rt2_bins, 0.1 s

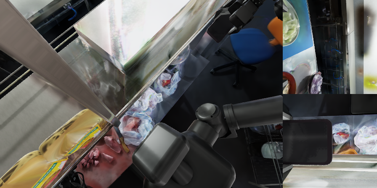R 197 -567 607, 27 0 -96, 96 -1 27, 75. L 462 334 217, 93 -25 -28, -26 -97 -1, 107. Camera 149 18 1108, 21 -24 -95, -76 -65 0

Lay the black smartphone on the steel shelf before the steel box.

0 132 130 131 129 127 129 174 128 128 128 128 128 128 0
